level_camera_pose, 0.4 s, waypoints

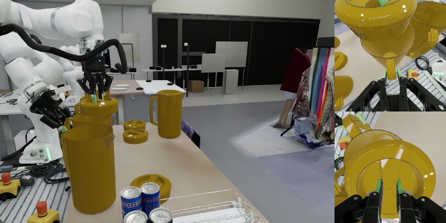R -263 186 851, 1 100 0, 70 -1 71, 21. L -392 312 861, 62 77 -15, -23 0 -97, 37. Camera 503, 0 26 96, 100 0 0
R434547463501600500570499571021 L402578465562577485477500403037

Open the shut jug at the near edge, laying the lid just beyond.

R462548471501600500570499572000 L400571466562577485477500403052
